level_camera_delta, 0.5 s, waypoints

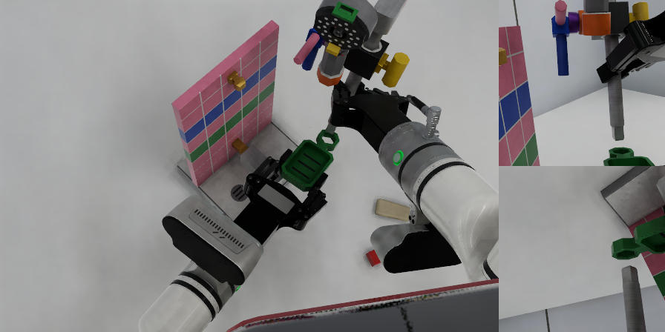R 117 622 332, -26 58 77, -96 -21 -16, 16. L 63 695 256, 57 29 77, 80 0 -60, 46. Camera 831, 0 93 36, 100 0 0

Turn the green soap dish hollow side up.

R500500500499500501484 L499496501500500500454
